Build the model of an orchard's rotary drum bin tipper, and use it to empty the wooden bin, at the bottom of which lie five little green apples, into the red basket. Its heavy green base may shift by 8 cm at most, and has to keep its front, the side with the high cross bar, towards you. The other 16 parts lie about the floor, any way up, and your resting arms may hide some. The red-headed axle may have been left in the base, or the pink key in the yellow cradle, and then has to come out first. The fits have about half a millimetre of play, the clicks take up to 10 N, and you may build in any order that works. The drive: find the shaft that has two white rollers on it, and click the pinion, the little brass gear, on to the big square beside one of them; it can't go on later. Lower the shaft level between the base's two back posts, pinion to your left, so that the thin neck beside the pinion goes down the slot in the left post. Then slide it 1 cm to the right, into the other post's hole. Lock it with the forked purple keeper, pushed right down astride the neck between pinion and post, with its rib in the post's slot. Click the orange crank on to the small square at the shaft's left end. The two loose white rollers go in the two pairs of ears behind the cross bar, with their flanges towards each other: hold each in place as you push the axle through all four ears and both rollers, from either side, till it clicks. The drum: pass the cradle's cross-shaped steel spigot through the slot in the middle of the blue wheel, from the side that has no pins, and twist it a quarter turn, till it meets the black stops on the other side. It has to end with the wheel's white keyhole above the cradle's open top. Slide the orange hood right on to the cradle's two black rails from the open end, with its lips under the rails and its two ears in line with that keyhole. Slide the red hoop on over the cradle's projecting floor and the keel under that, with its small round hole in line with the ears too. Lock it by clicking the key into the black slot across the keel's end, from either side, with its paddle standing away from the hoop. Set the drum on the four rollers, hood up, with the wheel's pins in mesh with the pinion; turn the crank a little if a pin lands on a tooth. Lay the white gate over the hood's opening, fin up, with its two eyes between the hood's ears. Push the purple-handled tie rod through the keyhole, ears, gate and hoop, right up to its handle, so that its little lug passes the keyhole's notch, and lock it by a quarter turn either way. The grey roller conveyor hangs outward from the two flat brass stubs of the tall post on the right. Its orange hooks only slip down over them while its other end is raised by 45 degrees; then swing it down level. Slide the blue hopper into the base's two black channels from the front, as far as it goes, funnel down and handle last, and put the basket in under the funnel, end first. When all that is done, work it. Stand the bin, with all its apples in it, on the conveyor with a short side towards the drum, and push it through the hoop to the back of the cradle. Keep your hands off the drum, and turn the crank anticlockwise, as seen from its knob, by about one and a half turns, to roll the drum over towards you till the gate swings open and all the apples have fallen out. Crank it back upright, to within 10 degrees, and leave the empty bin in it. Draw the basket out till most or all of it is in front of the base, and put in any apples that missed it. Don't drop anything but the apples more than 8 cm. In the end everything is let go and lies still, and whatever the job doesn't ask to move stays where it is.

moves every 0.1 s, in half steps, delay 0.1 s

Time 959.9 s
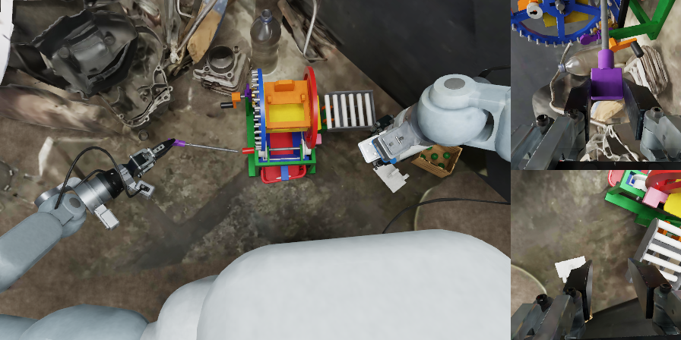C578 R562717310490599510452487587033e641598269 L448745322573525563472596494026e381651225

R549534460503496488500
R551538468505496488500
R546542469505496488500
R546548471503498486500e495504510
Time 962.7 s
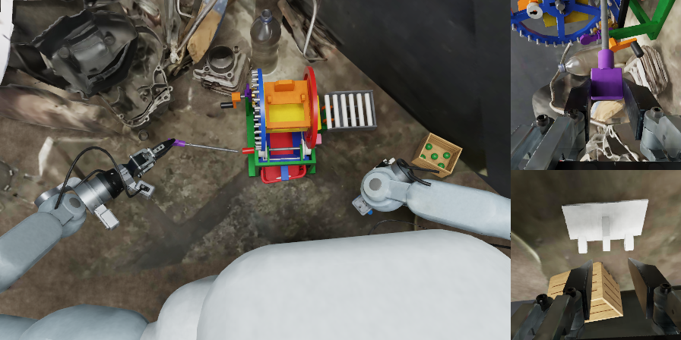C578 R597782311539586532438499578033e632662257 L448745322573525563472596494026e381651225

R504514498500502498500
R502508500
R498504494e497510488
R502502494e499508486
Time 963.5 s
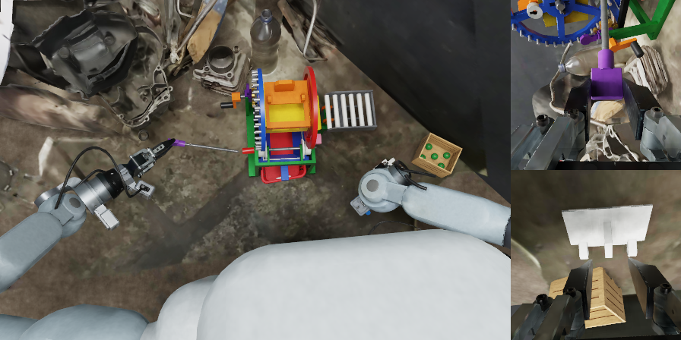C578 R597785311540586532439500579033e631666253 L448745322573525563472596494026e381651225

R498500496
R500500496
R500500496
R500500496
R500500496
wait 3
R504520504
R507536509
R509540509498500500500
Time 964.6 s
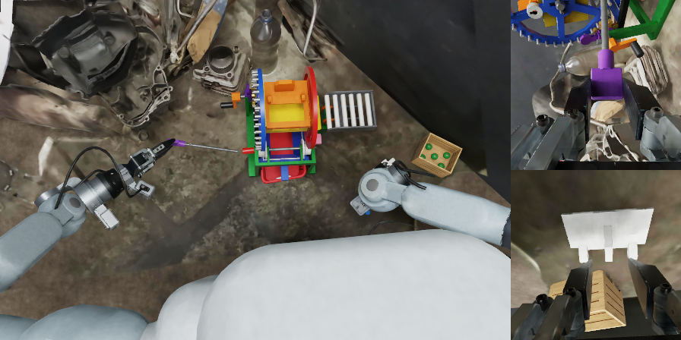C578 R597787311540586531439500579033e630667253 L448745322573525563472596494026e381651225

R513530509e488524479
R513522509e488524473
R512520503
R510516505
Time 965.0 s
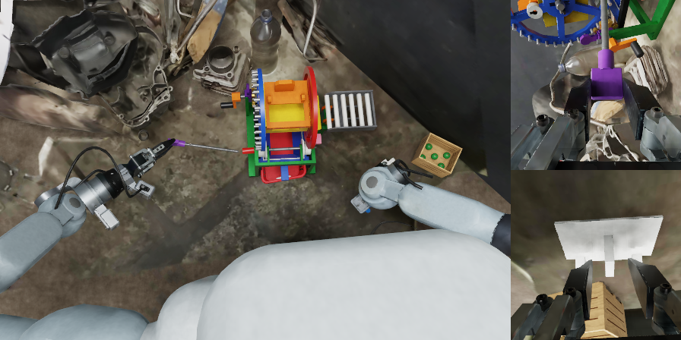C578 R599793313540587530438500579033e628671250 L448745322573525563472596494026e381651225

R508514507
R504510502e491514481
R504510502e492518477
R506514500
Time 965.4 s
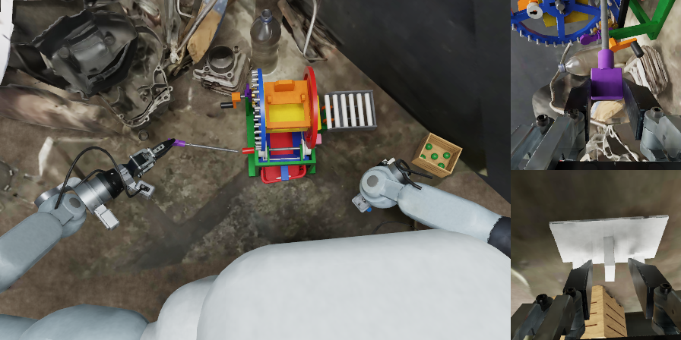C578 R600795314540587531438500579033e627673249 L448745322573525563472596494026e381651225

R508512505
R504506504500502500467
R500502502500502500467
R498500502500500500478
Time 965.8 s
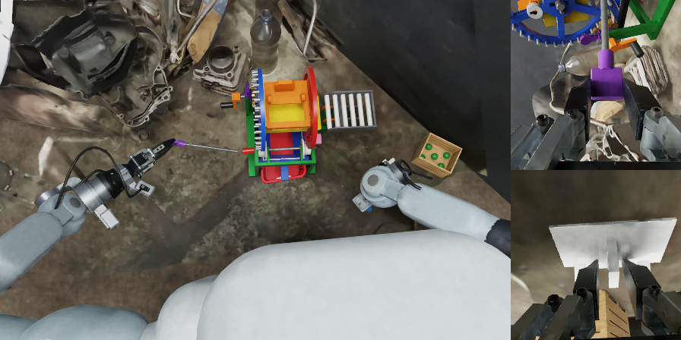C578 R601797314540587530439500579015e626674247 L448745322573525563472596494026e381651225

R500500502500500500493
R500500502500500500493
R500500502500500500493e499504492
Re499504492
hold
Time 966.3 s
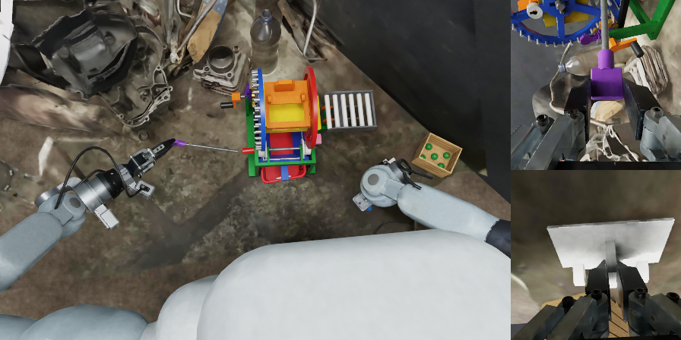C578 R602796314540587530439501579008e626674247 L448745322573525563472596494026e381651225

hold
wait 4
R498468500
R498436500
R485404509502494502493
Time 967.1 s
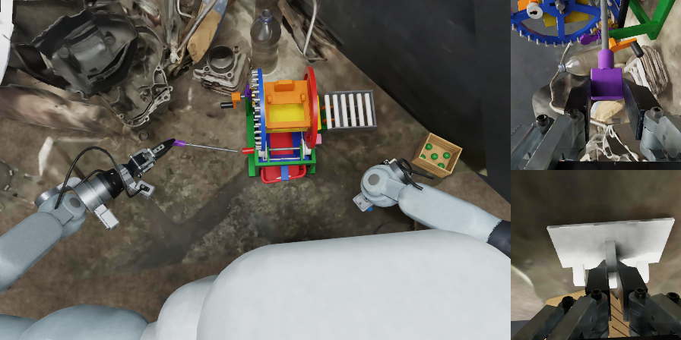C578 R602795313540587529439502579008e626674246 L448745322573525563472596494026e381651225

R471388514504488502493
R461382517504486502493
R455386515502484502493
R453386516502484502493
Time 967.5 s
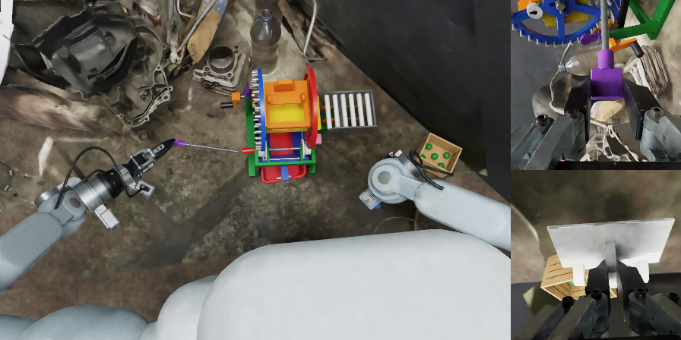C578 R598772314539586532434502575008e635663247 L448745322573525563472596494026e381651225

R453386516502484502493
R450394518502484504493
R450402518504484502493
R455416517504486502493
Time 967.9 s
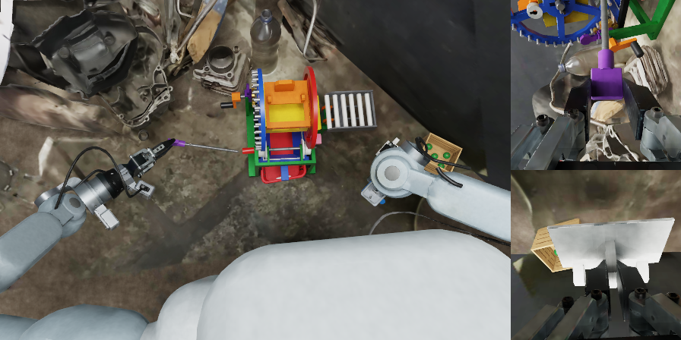C578 R590751317535587536426502568008e639656250 L448745322573525563472596494026e381651225

R457428513502488502493
R463434513502490500493e501476536
R459436515502488502493e505440573
R459436517502486500493
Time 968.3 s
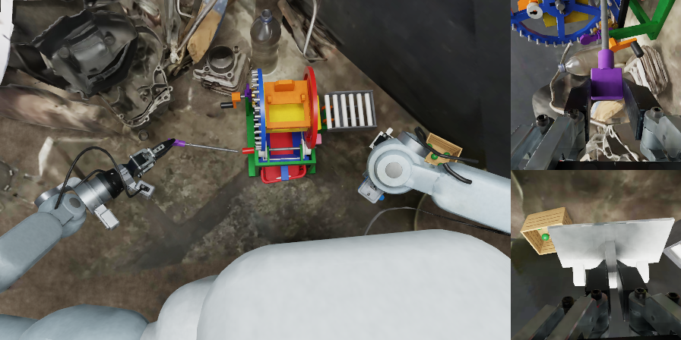C578 R582737319531587539421501562008e639651256 L448745322573525563472596494026e381651225

R458436519502486500493
R455440517502486500493
R450444518502486500493e478428579
R448446518502484500493
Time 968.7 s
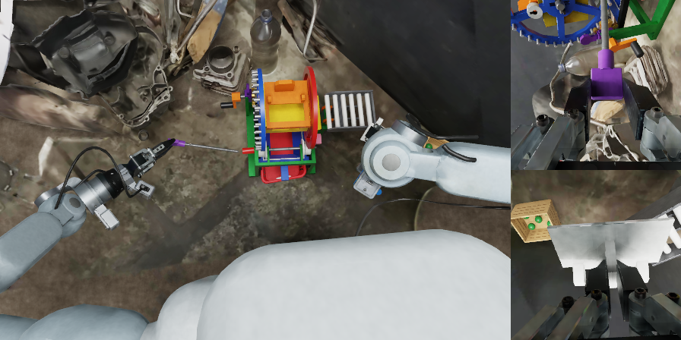C578 R573726321527587541416501554008e637636272 L448745322573525563472596494026e381651225

R448448520504484500493
R444454518502484500493e465444562
R443456518502484500493e461446561
R442458522502484498493
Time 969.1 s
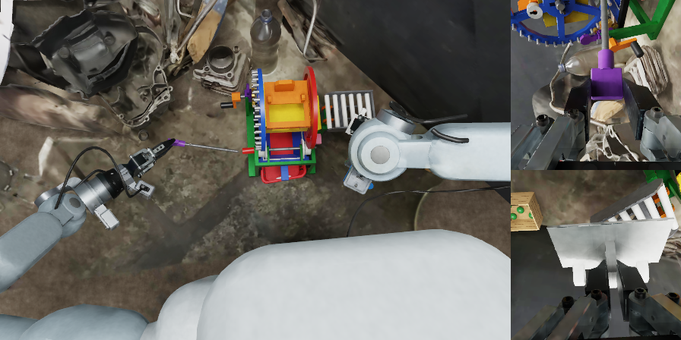C578 R564717324523587544411500546008e632627284 L448745322573525563472596494026e381651225

R440464520502484500493
R438470521502482500493
R436474521502482500493e452458547
R434478523502482500493e446450550
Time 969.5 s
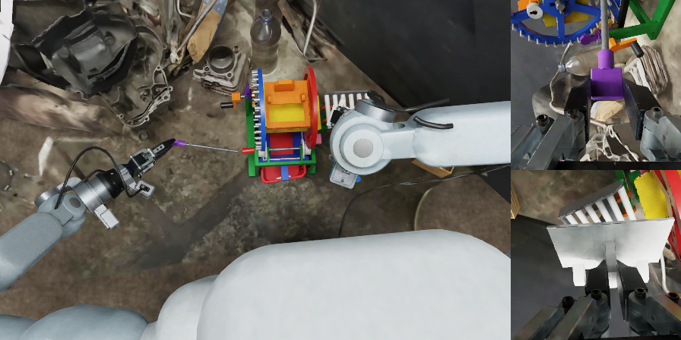C578 R550710328517587547406500533008e623621294 L448745322573525563472596494026e381651225

R438480527502482500493
R436490523500482500493
R432494523502480500493e443462538
R432500523502478500493e439452538
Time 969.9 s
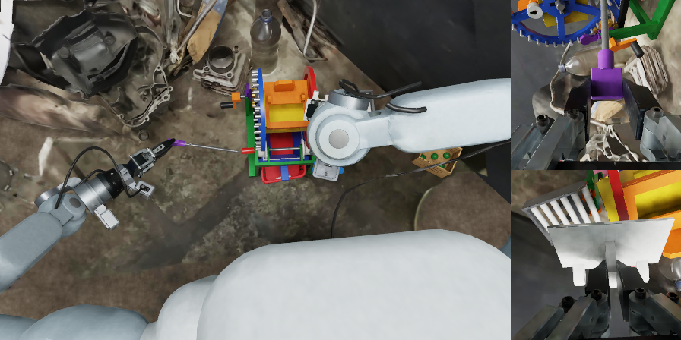C578 R536708332510587549402500520008e613614302 L448745322573525563472596494026e381651225

R440504528502478498493
R440514524502478498493
R440520522502476500493e452480522
R467516510500486500493e465472513
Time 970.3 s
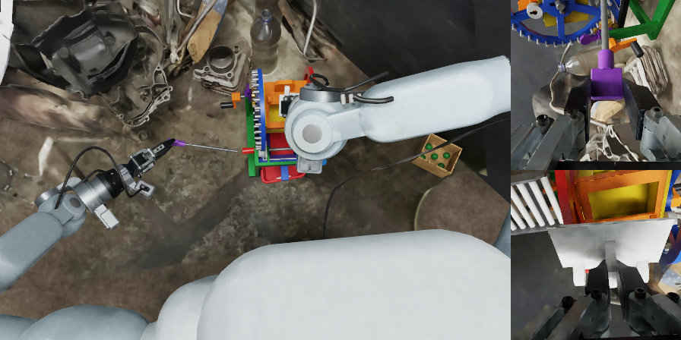C578 R521709336501586551400500502008e603609308 L448745322573525563472596494026e381651225

R491524511500494498493
R491536509
R492542503500496498493
R496526502e483498507
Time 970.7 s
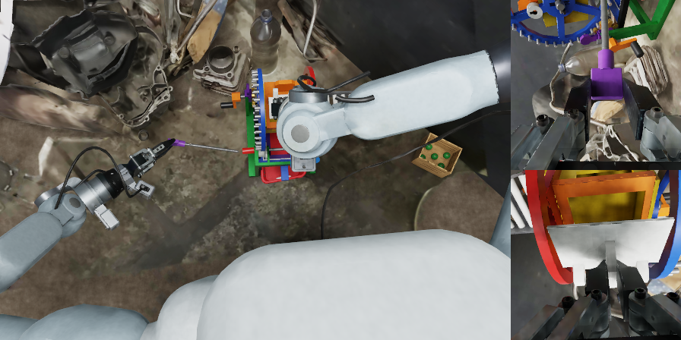C578 R517715338498586551400500496008e598608310 L448745322573525563472596494026e381651225

R502520502e488492505
R501516508
R501518508
R502518506
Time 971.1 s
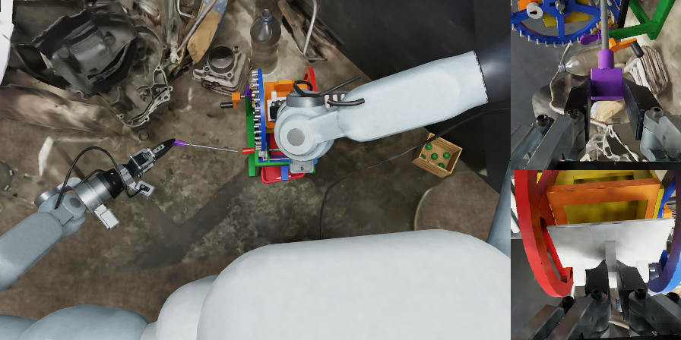C578 R517719338498586551400501495008e595609311 L448745322573525563472596494026e381651225

R502516504
R502514504
R500516504
R502514502
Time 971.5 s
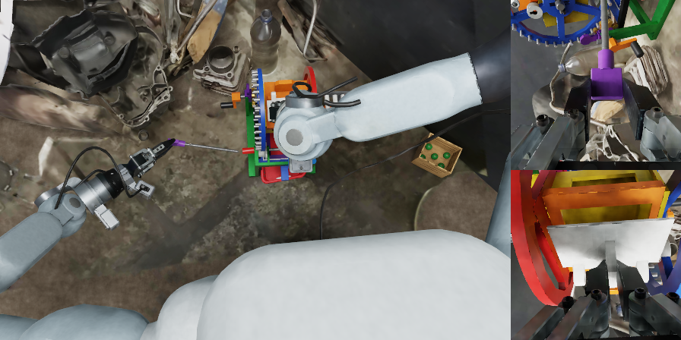C578 R517722339498586551400501495008e595610312 L448745322573525563472596494026e381651225

R500506500
R500502500
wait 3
R502500502498500502493
hold
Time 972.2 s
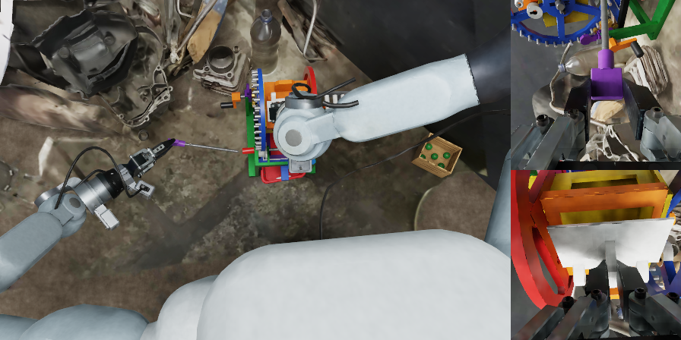C578 R517724339498586551400500495008e594611312 L448745322573525563472596494026e381651225

R504504504
R500510502
R500510500
R500508500
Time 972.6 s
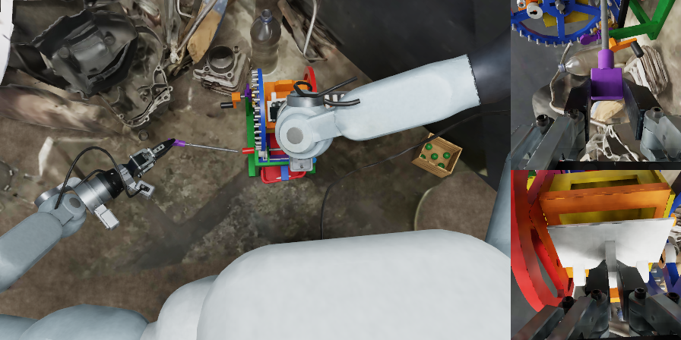C578 R517725340498586550400500496008e595612312 L448745322573525563472596494026e381651225

R500506502
R500508500
R500508500
R500508500
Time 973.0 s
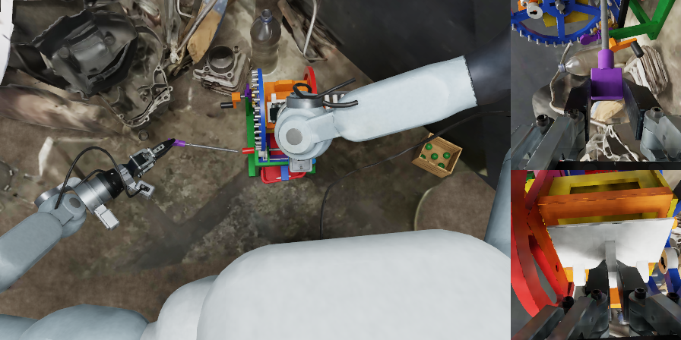C578 R517726340498586550400500496008e594613312 L448745322573525563472596494026e381651225

R500508500
R500510500
R500512500
R500510500
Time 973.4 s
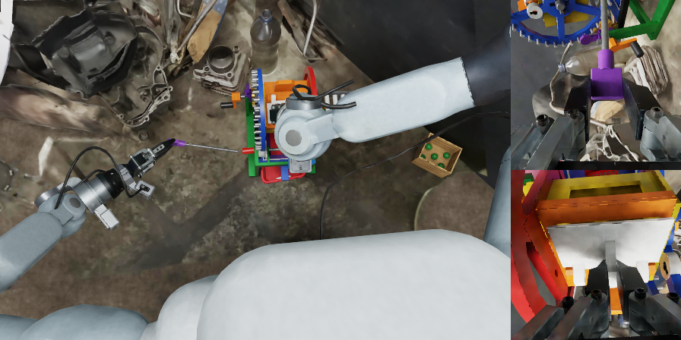C578 R517728340498586550400500496008e594614312 L448745322573525563472596494026e381651225

R500508500
R500506500
R500506500
R500506500
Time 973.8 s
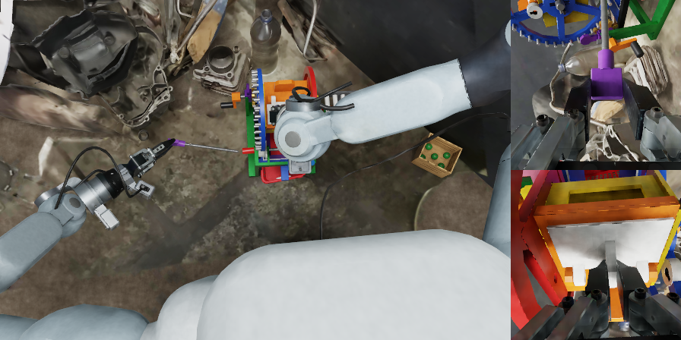C578 R517730340498586550400500496008e594615312 L448745322573525563472596494026e381651225

hold
hold
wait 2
R500500500500500500514
R500500500500500500511
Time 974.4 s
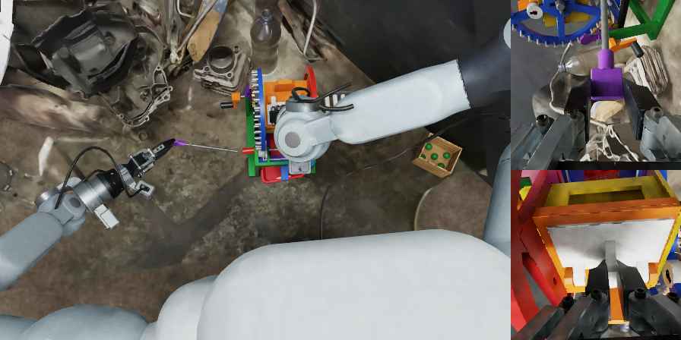C578 R517730340498586550400500496008e593615312 L448745322573525563472596494026e381651225

R500500500500500500508
hold
R501480488 L505480518503496492490
R502458476 L509462537505492484490
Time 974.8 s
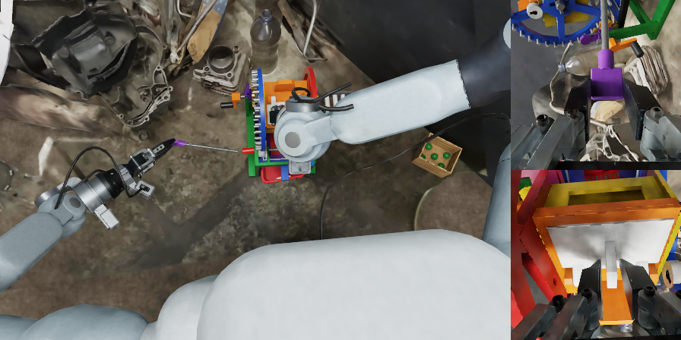C578 R517730339498586550400500496017e594615312 L448744323573525564472596494026e381651225

R505438480500506504500 L512454547505492482490
R511432489497512508500 L510454549505490482490
R521438508497520514500 L508452551507490481490
R528446524499528518500 L512454547505490480490
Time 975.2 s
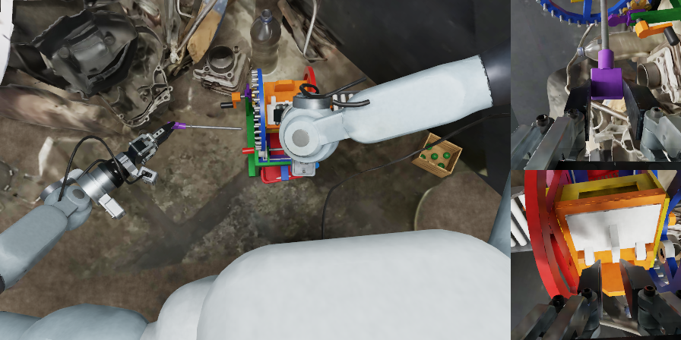C578 R519721336499587549400498500017e598610311 L449737331571515569483598496026e382653226

R536458531499530518500 L510456549505490480490
R536466533497530518500 L512456547507490481490
R539474535496530520500 L526488532505494488490
R537478537499528518500 L533520515
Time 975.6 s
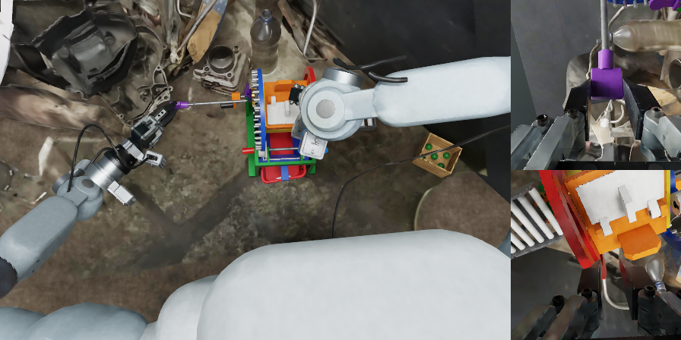C578 R527712342497588547404484524017e611609304 L453727341567501574499600500026e385657228

R526488522499518510500 L522522506
R519494517499516510500 L506510502
R521496518497518512500 L498504502
R525496520497518510500e528522478
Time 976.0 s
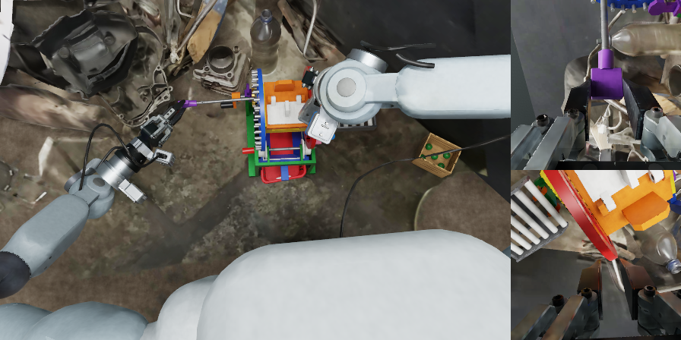C578 R532710346496589546410476538017e618610299 L457730342567500574500600500026e387661229

R517496515500512506500e519520483
R513498509500510506500
R511498509500512506500
R513498511498512506500
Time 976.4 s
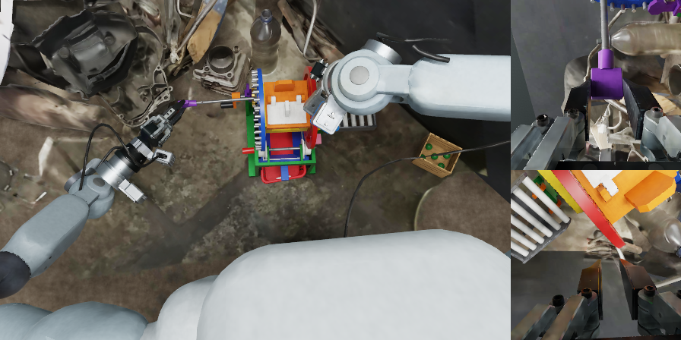C578 R535709349496589546415473545017e622613296 L457730342567500575500600500026e387661229

R511498511497510508500
R513498511499512508500
R512500507500510506500
R506498504
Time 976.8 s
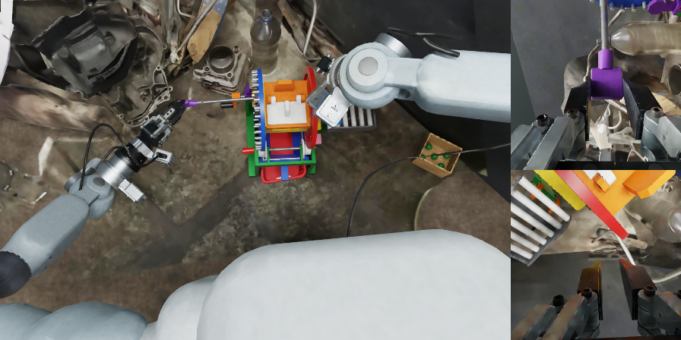C578 R538709351495589545421469553017e624614294 L457730342567500575499600500026e387661230

R504498502e504512496
Re502512498
hold
hold
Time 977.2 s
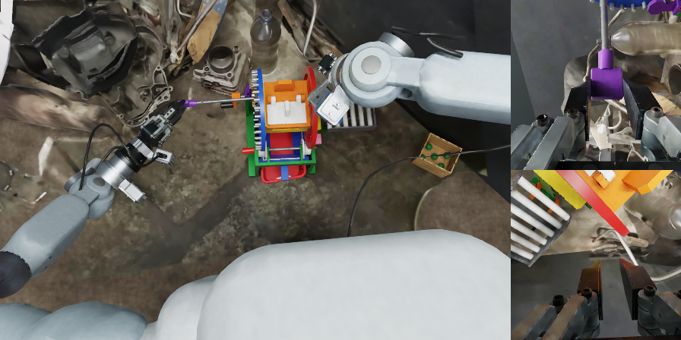C578 R538709351495589545422468554017e625615293 L457730342567500575499600500026e387661230

hold
L500500500498504498490
L500500502498506498490
L498498502
hold
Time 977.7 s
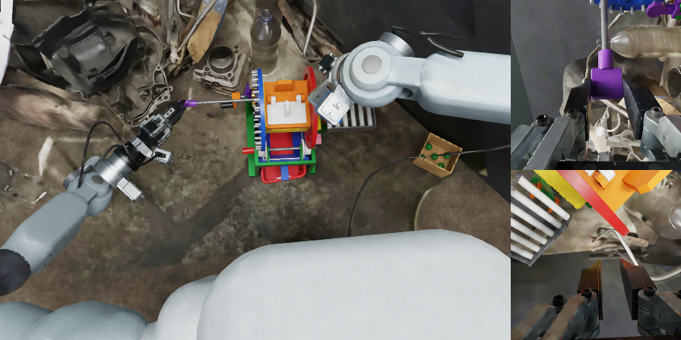C578 R539709351495589545422468554017e625616293 L457730342568500573500600500026e387661230

hold
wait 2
L500498498498502500490
L506500498
L512498501
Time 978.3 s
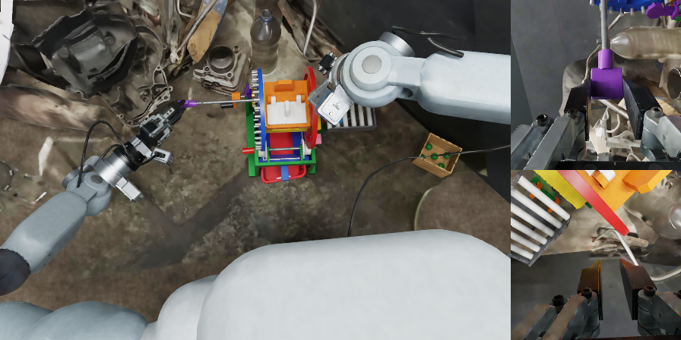C578 R539709351495589545422468554017e625616293 L457730342569501572500600499026e387661230

L512498501
L510498501
L508500503
L510498501
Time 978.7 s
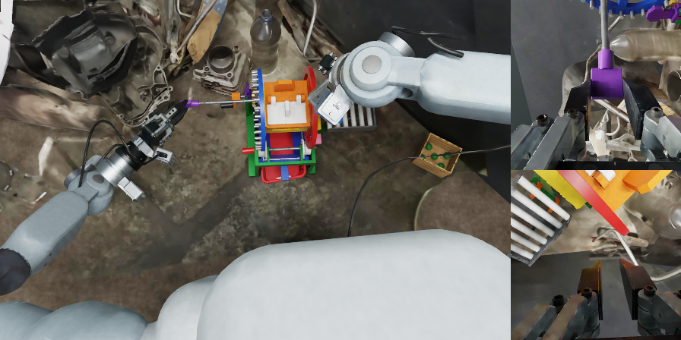C578 R539709351495589545422468554017e625616293 L458730342569501572500600499026e387661231

L510498501
L508498501
L508500501
L512500501
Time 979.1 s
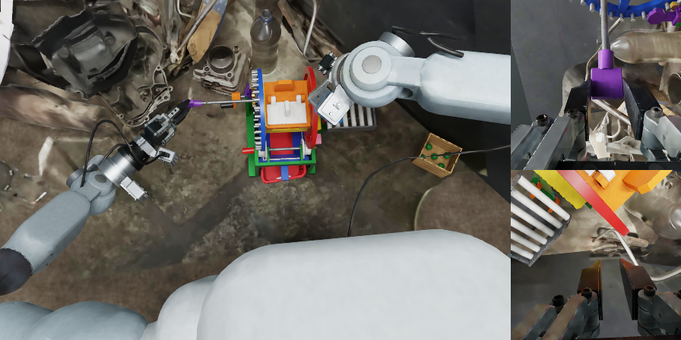C578 R539709351495589545422468554017e625616293 L460730342569501572500600499026e388661231

L516500501
L514500501
L512500501
L514500501
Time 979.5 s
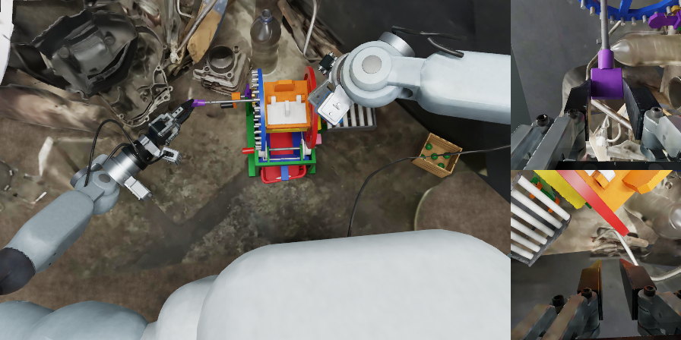C578 R539709351495589545422468554017e625616293 L462730342569501572500600499026e388662231

L512500499
L510500499
L508500501
L510500501
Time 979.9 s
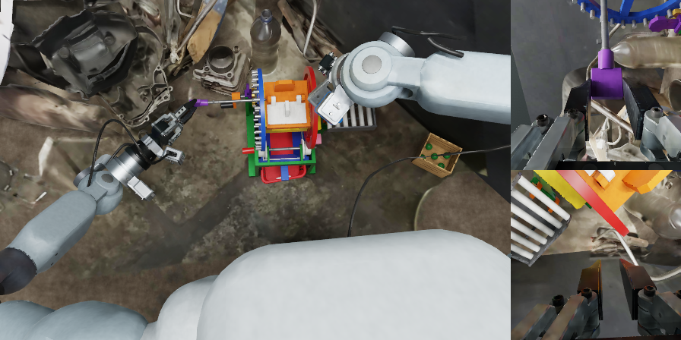C578 R539709351495589545422468554017e625616293 L464730342569501572500600499026e388662231

L510500501
L510500501
L508500501
L508500501
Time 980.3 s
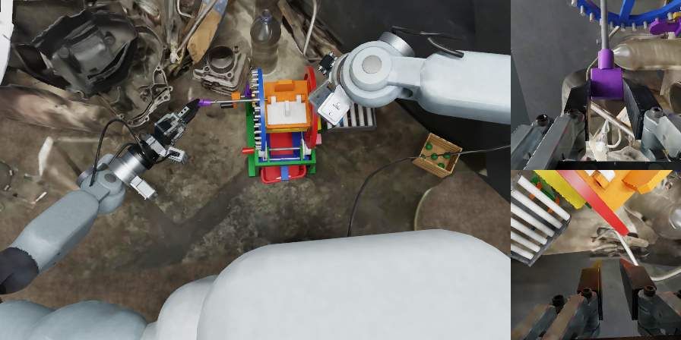C578 R539709351495589545422468554017e625616293 L465730342569501572500600499026e389663231

L508500501
L510500499
L510500499
L510500501
